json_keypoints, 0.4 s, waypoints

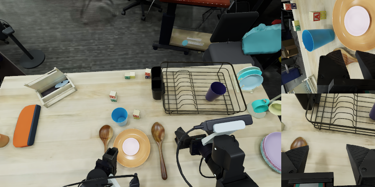R 301 -210 188, 80 9 -59, 11 -99 0, 81. L 226 91 104, 68 -36 -64, -63 15 -76, 30. Camera 147 -1 777, 47 -3 -88, -6 -100 0
{"right": {"points": [204.5, -220.7, 259.0, 295.5, -160.1, 188.1, 306.3, -260.6, 188.3]}, "left": {"points": [144.8, 134.5, 180.8, 210.3, 95.2, 84.8, 242.2, 87.6, 122.8]}}

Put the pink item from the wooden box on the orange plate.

{"right": {"points": [204.5, -220.6, 259.0, 295.6, -160.6, 188.3, 306.4, -260.1, 188.5]}, "left": {"points": [152.5, 198.6, 229.2, 222.2, 159.4, 132.6, 267.8, 190.6, 180.5]}}
